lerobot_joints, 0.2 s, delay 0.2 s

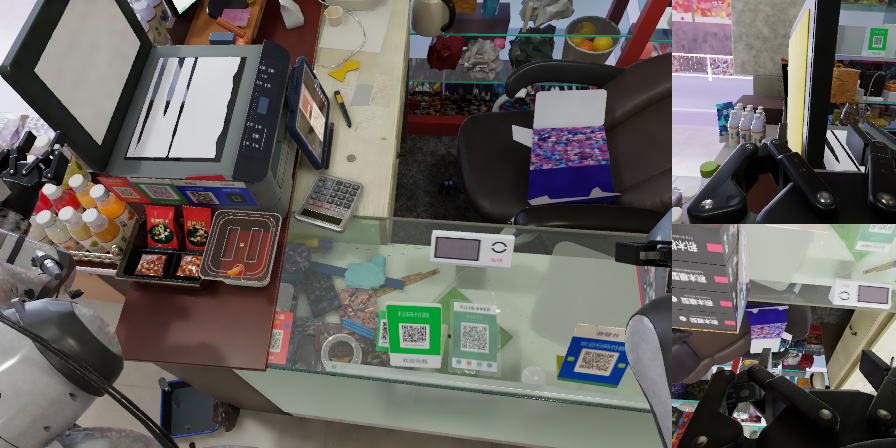R joints -4 -63 -6 -161 -3 127 -8, 349 -362 385, 49 -2 -87, 2 100 -2, 89. L joints 10 1 38 -128 -116 117 -48, 567 663 401, 99 -10 0, -10 -99 4, 62. Camera 4 8 1104, 47 12 -87, 6 -99 -11
{"right_j1.pos": -4.3, "right_j2.pos": -63.5, "right_j3.pos": -6.0, "right_j4.pos": -161.1, "right_j5.pos": -3.1, "right_j6.pos": 127.0, "right_j7.pos": -7.5, "right_grip.pos": 100, "left_j1.pos": 9.7, "left_j2.pos": 1.3, "left_j3.pos": 38.1, "left_j4.pos": -128.5, "left_j5.pos": -115.9, "left_j6.pos": 116.7, "left_j7.pos": -47.7, "left_grip.pos": 70}

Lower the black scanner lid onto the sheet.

{"right_j1.pos": -4.3, "right_j2.pos": -63.5, "right_j3.pos": -6.0, "right_j4.pos": -161.1, "right_j5.pos": -3.1, "right_j6.pos": 127.0, "right_j7.pos": -7.5, "right_grip.pos": 100, "left_j1.pos": 9.2, "left_j2.pos": 5.4, "left_j3.pos": 35.6, "left_j4.pos": -124.2, "left_j5.pos": -119.4, "left_j6.pos": 118.1, "left_j7.pos": -48.0, "left_grip.pos": 58}
